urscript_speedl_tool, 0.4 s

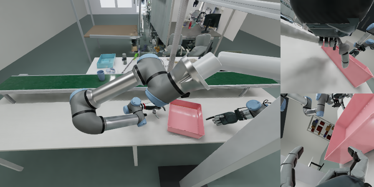R 633 864 589, -98 -5 -21, -14 89 44, 99, tips 21 77 195, 20 189 193, 5 133 125, -17 130 124, -39 129 119. L 210 911 682, 59 70 -40, 64 -10 76, 99, tips -29 70 199, -31 182 197, -13 128 130, 9 128 128, 31 129 121. Camera 807, 0 69 73, 100 0 0

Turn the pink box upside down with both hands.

speedl(in_tool([-0.008, 0.055, 0.029, 0.00, 0.00, 0.00]), a=5) # right
rq_move(0) # right
set_thumb([0.000, 0.000, 0.000]) # right
set_index([0.000, 0.000, 0.000]) # right
set_middle([0.000, 0.000, 0.000]) # right
set_ring([0.000, 0.000, 0.000]) # right
set_little([0.000, 0.000, 0.000]) # right
speedl(in_tool([0.013, 0.010, 0.062, -0.02, 0.00, 0.01]), a=5) # left
rq_move(0) # left
set_thumb([0.000, 0.000, 0.000]) # left
set_index([0.000, 0.000, 0.000]) # left
set_middle([0.000, 0.000, 0.000]) # left
set_ring([0.000, 0.000, 0.000]) # left
set_little([0.000, 0.000, 0.000]) # left
